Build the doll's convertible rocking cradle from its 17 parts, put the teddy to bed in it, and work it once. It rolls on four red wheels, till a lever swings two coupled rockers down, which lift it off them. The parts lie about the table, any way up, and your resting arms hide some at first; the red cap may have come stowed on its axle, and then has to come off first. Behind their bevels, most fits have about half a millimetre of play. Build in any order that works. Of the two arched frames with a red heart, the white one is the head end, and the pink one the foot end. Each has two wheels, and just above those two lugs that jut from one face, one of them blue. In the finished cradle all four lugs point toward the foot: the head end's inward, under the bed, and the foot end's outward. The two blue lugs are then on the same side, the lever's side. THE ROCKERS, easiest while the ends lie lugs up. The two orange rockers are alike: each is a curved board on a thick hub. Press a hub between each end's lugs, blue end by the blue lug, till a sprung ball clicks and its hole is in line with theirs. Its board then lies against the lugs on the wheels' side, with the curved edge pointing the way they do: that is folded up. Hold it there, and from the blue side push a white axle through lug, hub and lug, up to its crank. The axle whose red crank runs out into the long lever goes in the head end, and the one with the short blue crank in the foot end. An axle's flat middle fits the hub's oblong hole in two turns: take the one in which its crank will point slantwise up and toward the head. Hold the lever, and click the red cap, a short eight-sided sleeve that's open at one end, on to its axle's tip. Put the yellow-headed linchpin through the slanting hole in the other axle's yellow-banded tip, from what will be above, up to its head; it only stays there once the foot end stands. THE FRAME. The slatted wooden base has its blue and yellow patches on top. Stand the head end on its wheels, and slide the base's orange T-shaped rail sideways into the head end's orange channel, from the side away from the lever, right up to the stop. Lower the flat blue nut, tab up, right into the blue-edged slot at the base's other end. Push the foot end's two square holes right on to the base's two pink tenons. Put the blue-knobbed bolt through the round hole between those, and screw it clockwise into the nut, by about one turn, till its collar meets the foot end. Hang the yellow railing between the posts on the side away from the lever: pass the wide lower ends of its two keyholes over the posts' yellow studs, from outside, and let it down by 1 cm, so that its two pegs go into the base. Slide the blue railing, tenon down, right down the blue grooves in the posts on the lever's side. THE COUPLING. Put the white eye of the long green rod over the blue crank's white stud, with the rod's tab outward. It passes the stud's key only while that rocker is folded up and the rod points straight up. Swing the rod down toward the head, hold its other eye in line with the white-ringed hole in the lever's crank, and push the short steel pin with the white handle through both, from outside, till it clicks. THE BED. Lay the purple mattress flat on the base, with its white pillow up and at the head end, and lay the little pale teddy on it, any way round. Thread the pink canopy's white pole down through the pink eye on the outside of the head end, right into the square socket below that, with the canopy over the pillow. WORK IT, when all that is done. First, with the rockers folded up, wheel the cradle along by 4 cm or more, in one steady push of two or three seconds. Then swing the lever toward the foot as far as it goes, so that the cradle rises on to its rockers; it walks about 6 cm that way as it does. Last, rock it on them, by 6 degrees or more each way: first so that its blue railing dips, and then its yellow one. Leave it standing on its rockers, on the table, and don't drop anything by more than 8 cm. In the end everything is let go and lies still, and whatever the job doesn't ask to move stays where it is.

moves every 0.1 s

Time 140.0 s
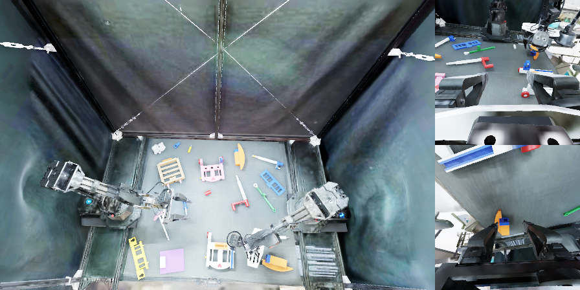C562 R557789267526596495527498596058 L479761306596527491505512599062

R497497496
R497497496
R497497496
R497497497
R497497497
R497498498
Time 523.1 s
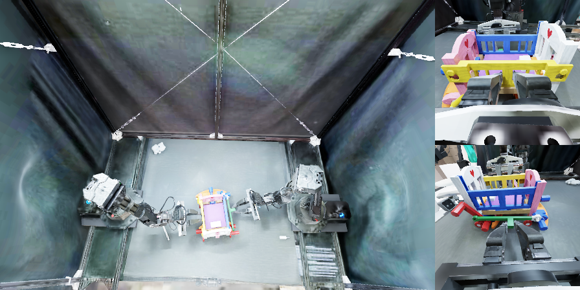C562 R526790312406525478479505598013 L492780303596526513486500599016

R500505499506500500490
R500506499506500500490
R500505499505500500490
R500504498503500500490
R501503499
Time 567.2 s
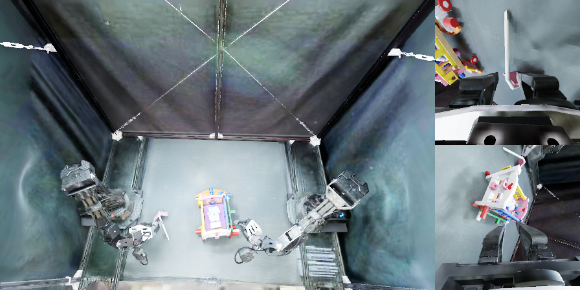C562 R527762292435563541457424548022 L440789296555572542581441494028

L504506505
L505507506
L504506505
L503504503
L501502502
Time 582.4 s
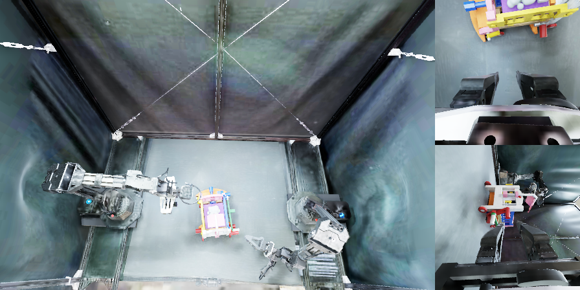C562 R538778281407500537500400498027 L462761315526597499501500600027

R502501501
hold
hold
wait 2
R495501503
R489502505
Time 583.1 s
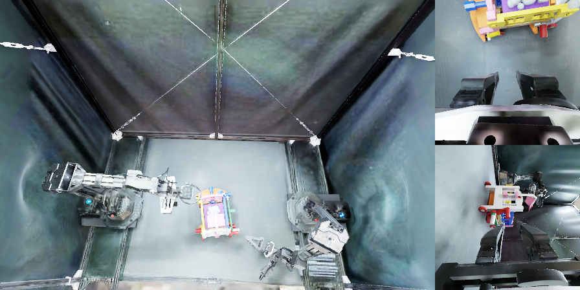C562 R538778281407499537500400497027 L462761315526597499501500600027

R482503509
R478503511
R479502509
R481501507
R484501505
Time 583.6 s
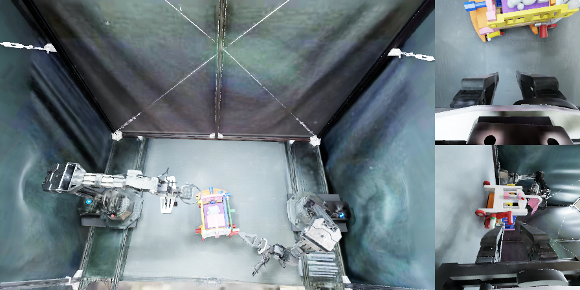C562 R531779284407499537500400496027 L462761315526597499501500600027

R486501505
R489500503
R492500502
R495499501
R496500501
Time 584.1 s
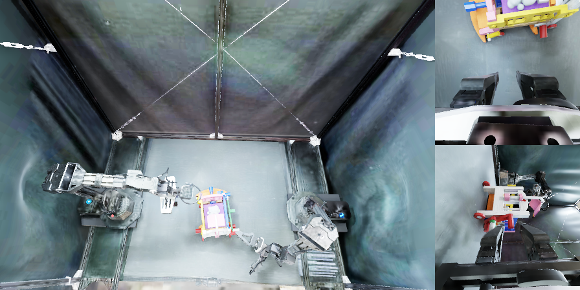C562 R528779285407499537500400496027 L462761315526597499501500600027

R497500502
R497500501
R497500501
R497500501
R498500501
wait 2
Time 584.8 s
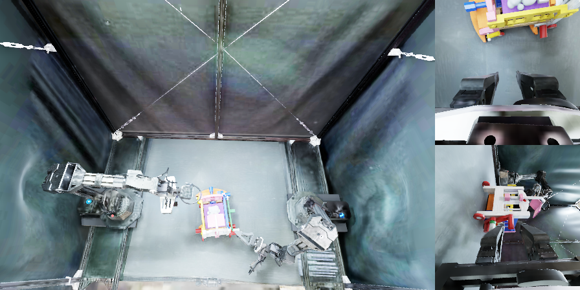C562 R527779285407499537500400497027 L462761315526597499501500600027

hold
R500500500500500500472
R500500500499500500472
R500500500499500500485
R500500500499500500487
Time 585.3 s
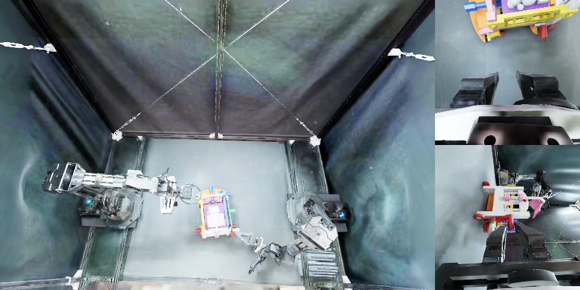C562 R527779285407499537500400497014 L462761315526597499501500600027

R500500500499500500487
R500500500499500500487
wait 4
R500499503
R499500505
R499500507
R499500508
R500500508
R500500508
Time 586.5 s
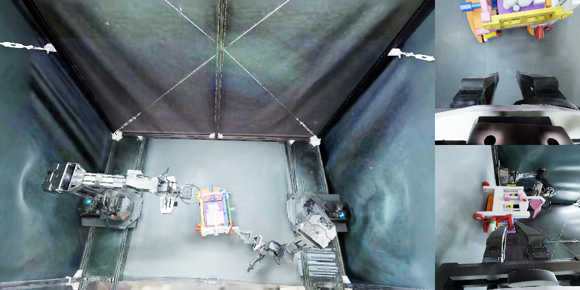C562 R526779288407499538500400498014 L462761315526597499501500600027

R501500507
R500500508
R500500508
R500500508
R501499507
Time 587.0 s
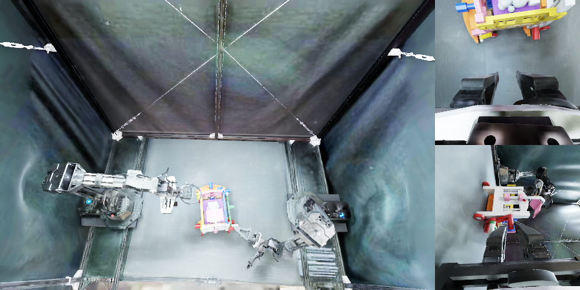C562 R526779291407499538500400498014 L462761315526597499501500600027

R501500507
R501500508
R500500508
R500500508
R501500507502500500490
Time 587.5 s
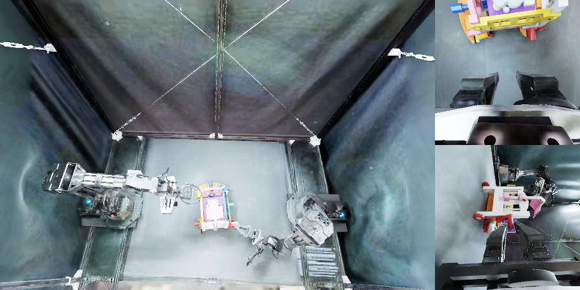C562 R525779294407499538500400498014 L462761315526597499501500600027

R501500505
R501500505
R502500506
R501500506
R501500505
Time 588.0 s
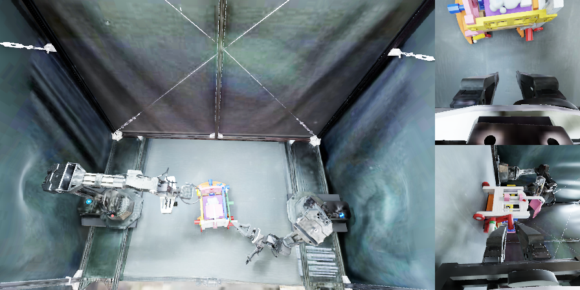C562 R525779295408499538500400498014 L462761315526597499501500600027

R501500506
R501500506
R501500506
R501500506
R502500505
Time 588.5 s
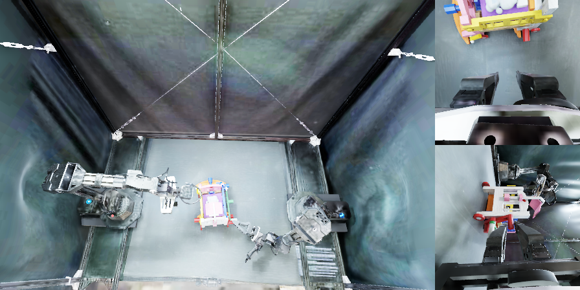C562 R525779297408499538500400498014 L462761315526597499501500600027

R502500505
R501500506
R501500506
R502500504
R502500502
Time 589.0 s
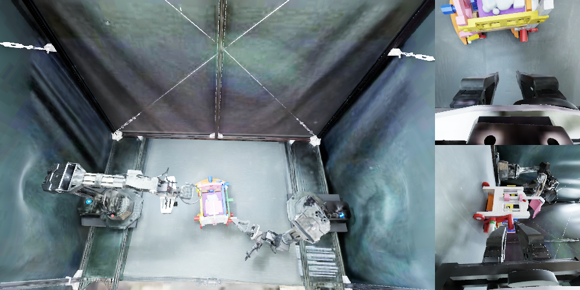C562 R524779299408499538500400498014 L462761315526597499501500600027

R502500501
R502500501
R502500501
R502500500
R502501501
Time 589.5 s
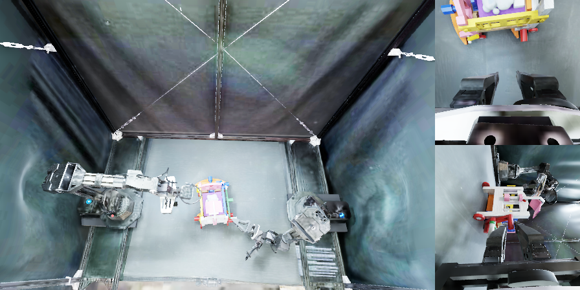C562 R525779299407499537500400498014 L462761315526597499501500600027

hold
hold
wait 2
R500498503495500499490
R499497506489500499490
R498495511483500498490
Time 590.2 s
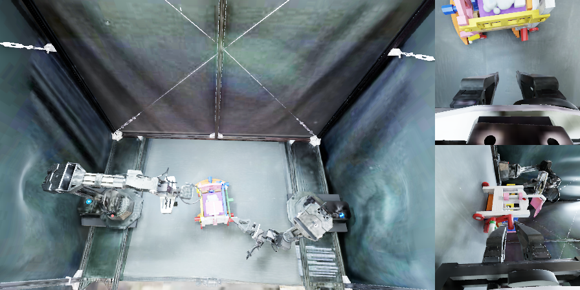C562 R525779300407503537499400505014 L462761315526597499501500600027

R497495514479500497490
R497494516477500497490
R497493518476500497490
R496493520475500497490
R495492523475500497490
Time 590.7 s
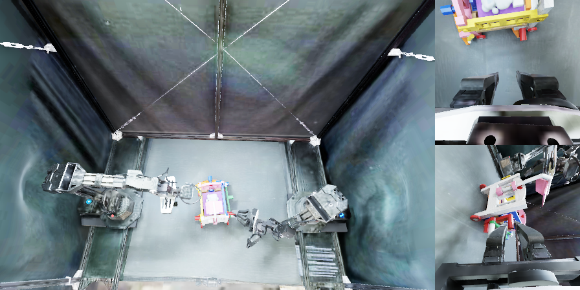C562 R524776308408521533494408540014 L462761315526597499501500600027

R495493524475500498490
R495495525475500498490
R495497526475500497490
R495498526475499497490
R494500525476499497490
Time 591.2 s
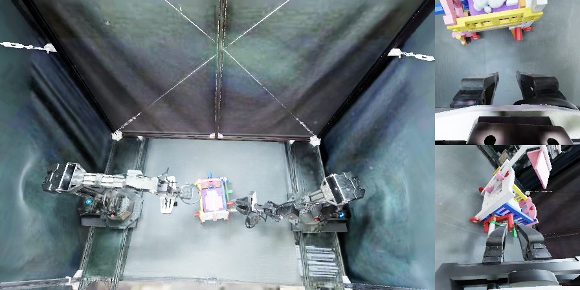C562 R523775319409535522491432572014 L462761315526597499501500600027

R495501523478499497490
R495503521480499497490
R494503520482499497490
R492503519483498498490
R491504519483498498490
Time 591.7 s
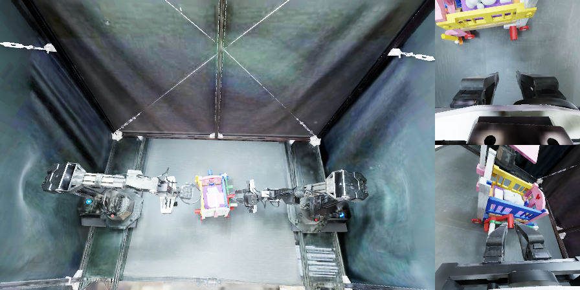C562 R523778328411545508489460591014 L462761315526597499501500600027

R491506518484498498490
R490506519484498498490
R491507518485498498490
R491508517485498499490
R492507515486498499490
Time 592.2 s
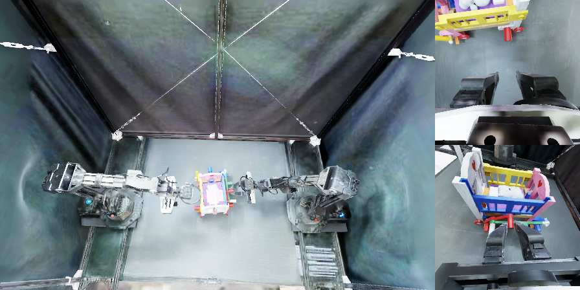C562 R522782334413549495487487598014 L462761315526597499501500600027

R492507513487498500490
R492506512489499500490
R492506511490499500490
R493505509492499500490
R493504508493499500490
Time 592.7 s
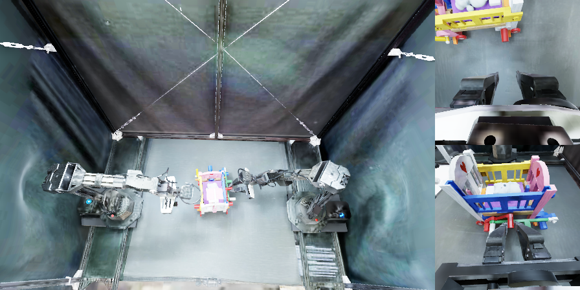C562 R522786338414549486487505599014 L462761315526597499501500600027

R493502507496499501490
R494500505
R494498504
R494499504
R494498504
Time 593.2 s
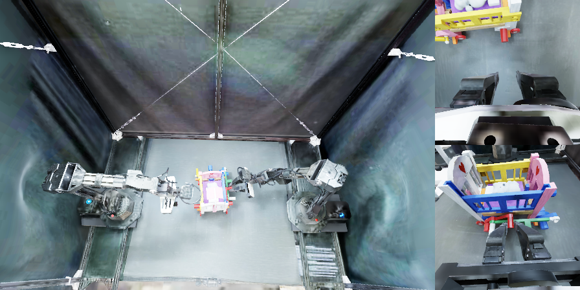C562 R521786338414549484486508599014 L462761315526597499501500600027

R494499504
R495498503
R497499502
R497498502
R498498502
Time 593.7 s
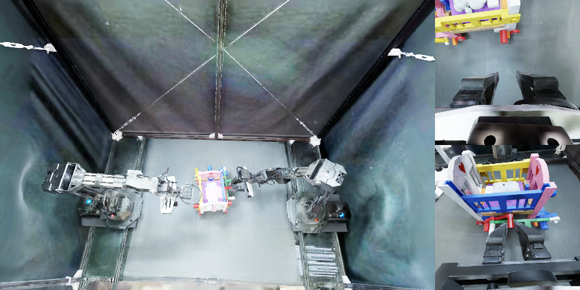C562 R520786339414548484486508599014 L462761315526597499501500600027

R499499501
R499499501
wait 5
R501500500500500501490
R502502501501500502490
R503502500500500504490
R505504500499501504490
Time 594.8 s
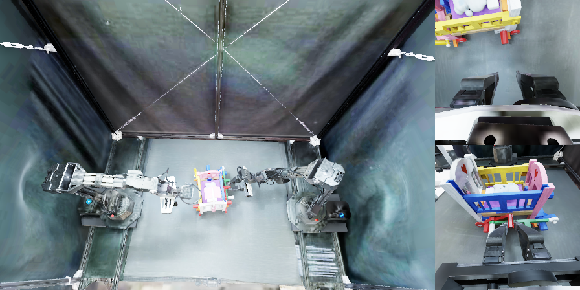C562 R519786339412545484485505599014 L462761315526597499501500600027

R507505499499501503490
R507506499498501503490
R508507499498501504490
R508506499499501504490
R508507499499501504490
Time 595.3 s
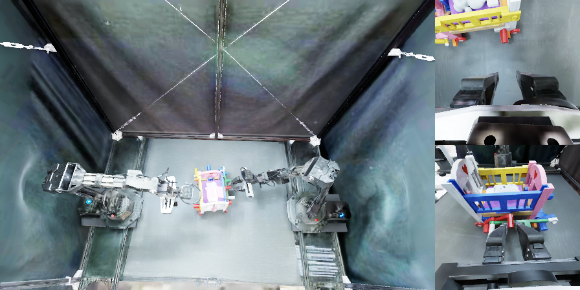C562 R520787340409538484485504599014 L462761315526597499501500600027

R509507499498501504490
R508506499498501503490
R508506498498501502490
R508505498499501502490
R507504498
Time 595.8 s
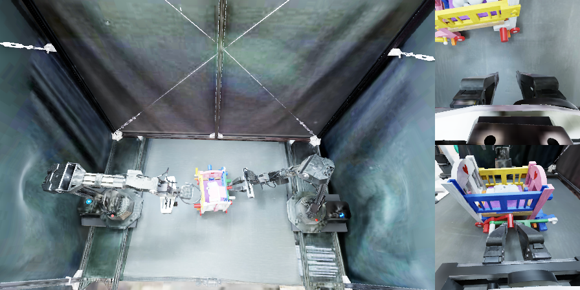C562 R521788340407533485485503599014 L462761315526597499501500600027

R507504498
R506504498
R506504498
R505503498
R504502499
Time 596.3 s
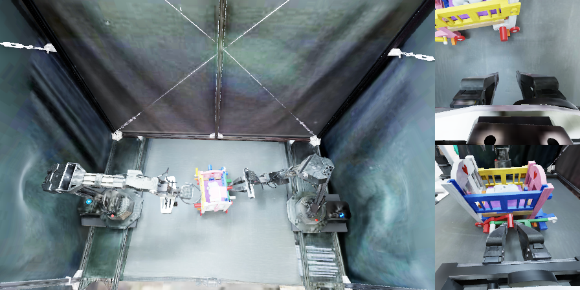C562 R522788340406532485486504599014 L462761315526597499501500600027

R503502499
R502502499
R502502498
R501502499
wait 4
R500500499500500498490
R499499499
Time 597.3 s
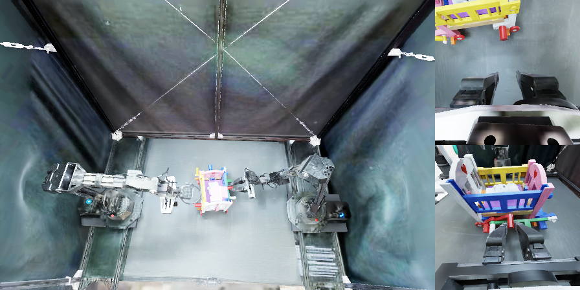C562 R522788340407533486486504599014 L462761315526597499501500600027

R497497499500499496490
R496496498500499495490
R495494498501499494490
R492490498502499494490
R490488499502499494490
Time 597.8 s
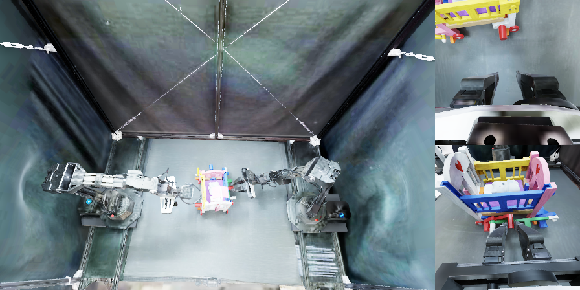C562 R523788339411543486487506599014 L462761315526597499501500600027

R489487498502499494490
R488487499502499494490
R488486498502499493490
R487486498503498493490
R487485498503498494490
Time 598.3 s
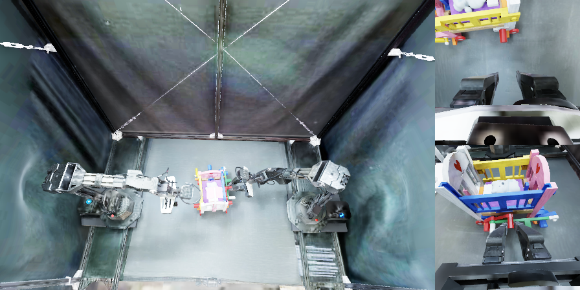C562 R521786339417554486488507599014 L462761315526597499501500600027

R487486498503498494490
R487485498503498495490
R487485498503498496490
R487485498503498497490
R487486498503498498490
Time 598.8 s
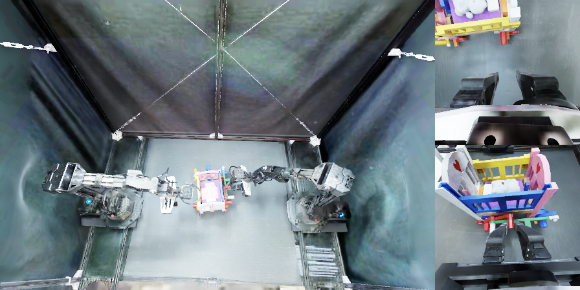C562 R519784339424563487489507599014 L462761315526597499501500600027

R488487498503498499490
R489488497502498500490
R490489498502498502490
R490489498502498503490
R490488498502499503490
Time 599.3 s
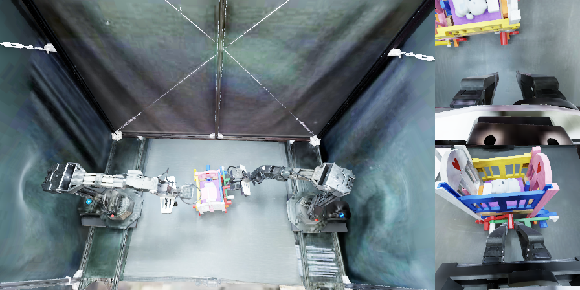C562 R519784339426566487488506599014 L462761315526597499501500600027

R490488498502499503490
R491490499501499503490
R493491499
R495493499
R497495499
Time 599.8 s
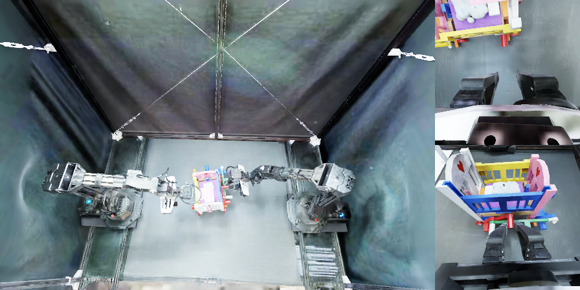C562 R517782339425565487488505599014 L462761315526597499501500600028

R499497500
R499498500
R499498500
hold
hold
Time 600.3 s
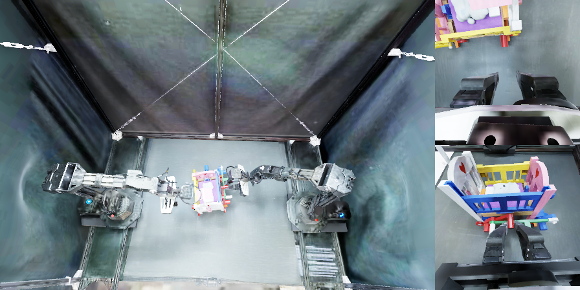C562 R516781339424564487487505599014 L462761315526597499501500600028

hold
hold
R502501501500500502490
R504504501500500504490
R504505501499501503490
R507509501497501502490
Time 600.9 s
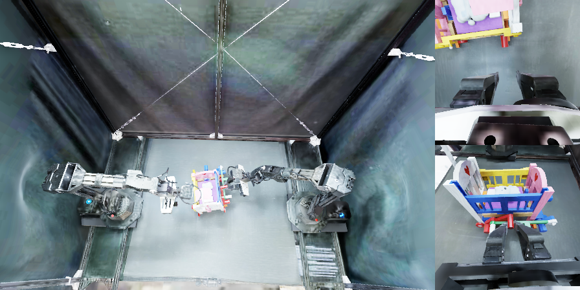C562 R515780338421560487486503599014 L462761315526597499501500600028

R509511501497501502490
R510513501497501502490
R510514500497502501490
R509514501497502501490
R509514501497502501490
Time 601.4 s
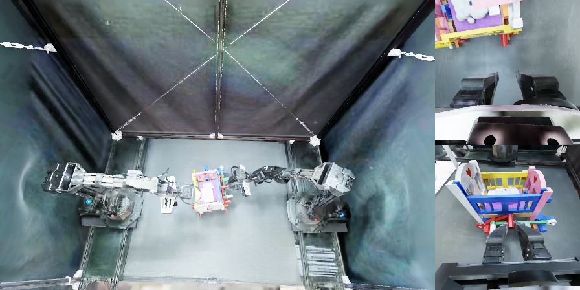C562 R517780339417554487485502599014 L462761315526597499501500600028

R509515500497501501490
R510515501497502501490
R510515501496502501490
R510515500497501501490
R510516500497501501490
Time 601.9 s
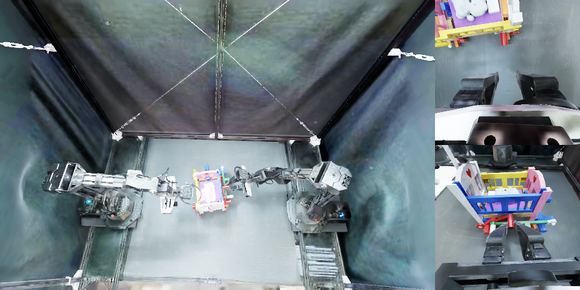C562 R518782339414549486485502599014 L462761315526597499501500600028

R510516500497501501490
R509516501497501501490
R508514500497501499490
R508513500497501498490
R508512499498501497490
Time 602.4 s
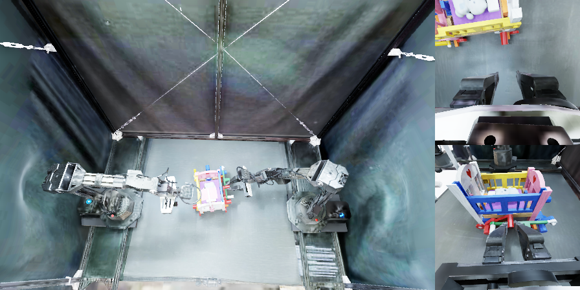C562 R518783339412545486485503599014 L462761315526597499501500600028

R508512499498501497490
R508512499498501497490
R507511499499500497490
R506509499
R504507499
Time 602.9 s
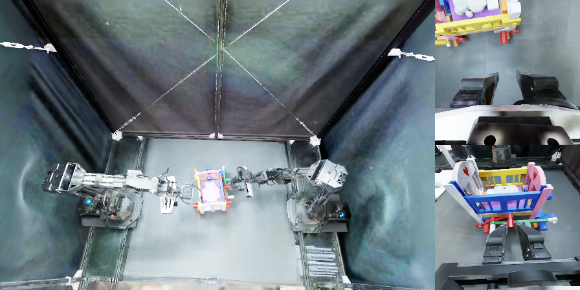C562 R520784339412546486486505599014 L462761315526597499501500600028

R502504499
R501503499
R500502499
hold
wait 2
R500500499500500500515
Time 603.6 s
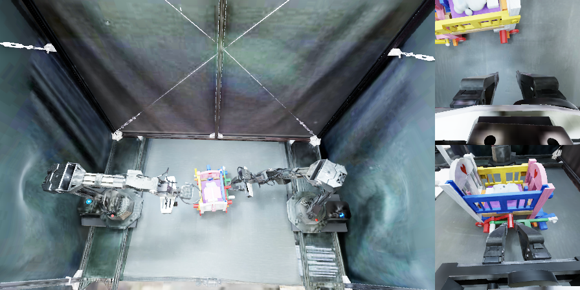C562 R520785339413547486487505599014 L462761315526597499501500600028

R500500499500500500515
R500500499500500500512
R498497500
R498497501
R499498500
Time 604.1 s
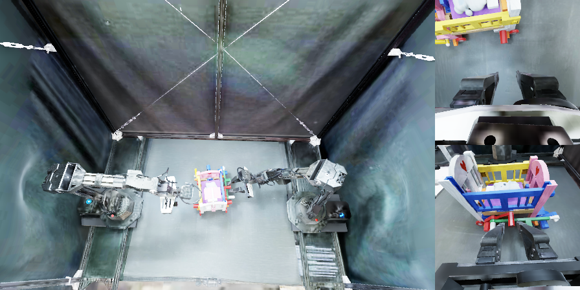C562 R521786339413548486486505599027 L462761315526597499501500600028

R499498500
R508493501
R518489504
R529481507
R537477511
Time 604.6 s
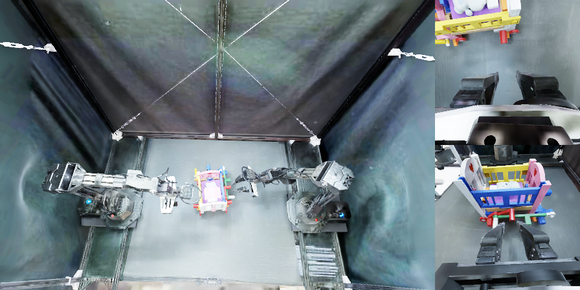C562 R527782339413547485485505599027 L462761315526597499501500600028

R537477509
R534481508
R524487506
R517492504
R509496501
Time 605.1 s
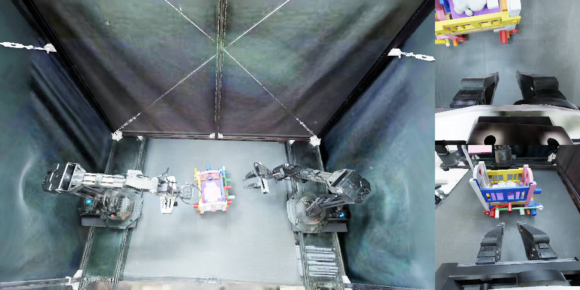C562 R538776341413547485485504599027 L462761315526597499501500600028

R504498502
R502499502
R501500502
R501499502
R501499502
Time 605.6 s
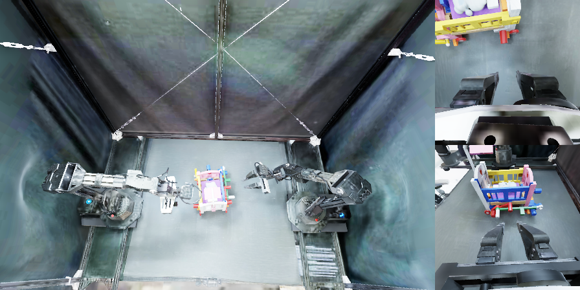C562 R538776341413547485485504599027 L462761315526597499501500600028

R501499503
R501500502
hold
hold
hold
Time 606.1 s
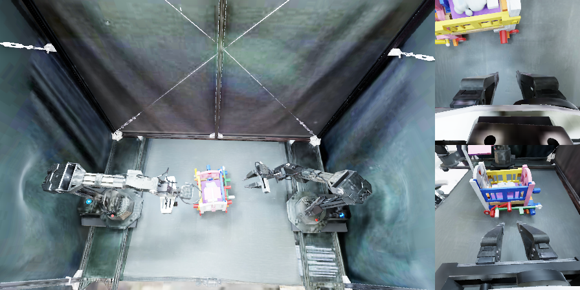C562 R539775342413547486486504599027 L462761315526597499501500600028

hold
hold
hold
hold
hold
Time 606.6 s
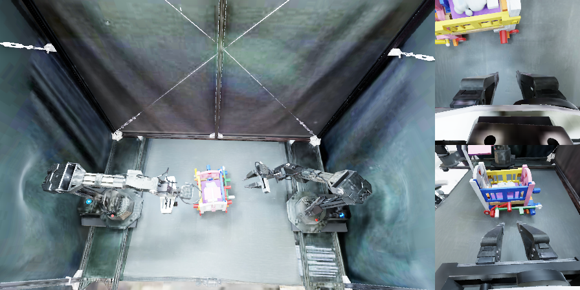C562 R539775342413547486486505599027 L462761315526597499501500600028

hold
hold
hold
hold
hold
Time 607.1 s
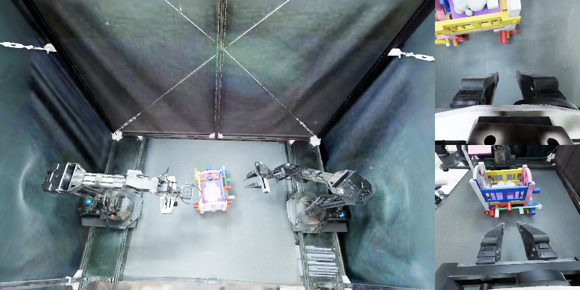C562 R539775342413547486486505599027 L462761315526597499501500600028

done
